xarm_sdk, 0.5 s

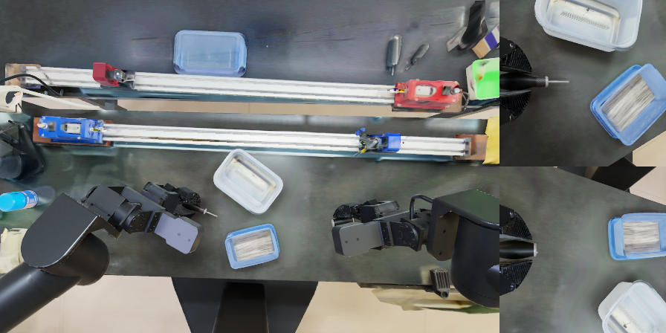R 183 -213 59, -10 33 -94, 98 22 -3, 23. L 206 121 43, -7 -34 -94, -92 39 -7, 21. Camera 289 -19 861, 1 1 -100, 3 -100 -1
right.set_servo_cartesian([183.3, -213.0, 59.5, -178.1, -19.9, 101.8])
right.set_gripper_position(187)
left.set_servo_cartesian([206.0, 121.0, 43.4, -175.5, -19.6, -114.4])
left.set_gripper_position(170)

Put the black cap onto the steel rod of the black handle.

right.set_servo_cartesian([189.1, -149.5, 97.4, -172.6, -20.1, 97.2])
right.set_gripper_position(0)
left.set_servo_cartesian([200.3, 152.7, 67.8, -164.4, -20.7, -109.9])
left.set_gripper_position(0)
